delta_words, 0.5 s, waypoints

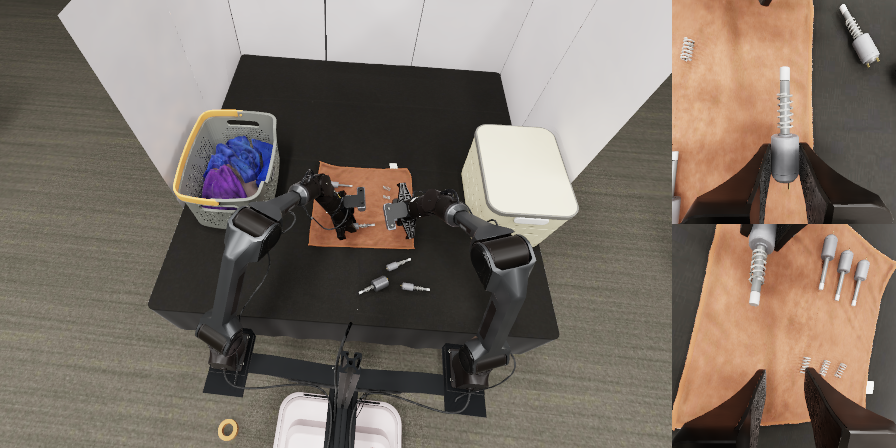R 180 928 606, -35 85 40, -15 -47 87, 29. L 55 956 579, 46 89 -3, -2 -2 -100, 21. Camera 1031, 0 85 52, 100 0 0

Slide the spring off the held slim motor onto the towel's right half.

R left 33 down 4 near 6 ccw 2 open 1 L right 5 up 3 away 19 tipnear 2 ccw 5 tipright 2 close 10
